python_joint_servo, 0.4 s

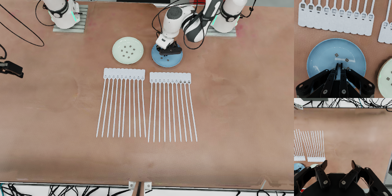R joints 5 8 0 -89 0 93 6, 579 -482 409, -9 0 -100, -3 -100 1, 89. L joints -43 18 -14 -146 10 164 -73, 228 141 17, 1 -1 -100, 12 -99 1, 12. Camera 860 20 1022, -31 1 -95, -2 100 1
right.servo_j([0.079, 0.134, -0.006, -1.558, -0.003, 1.616, 0.100])
right.gripper.move(0.089)
left.servo_j([-0.745, 0.315, -0.236, -2.551, 0.177, 2.855, -1.283])
left.gripper.move(0.012)

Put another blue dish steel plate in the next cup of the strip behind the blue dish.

left.servo_j([-0.599, 0.225, -0.275, -2.518, 0.089, 2.716, -1.052])
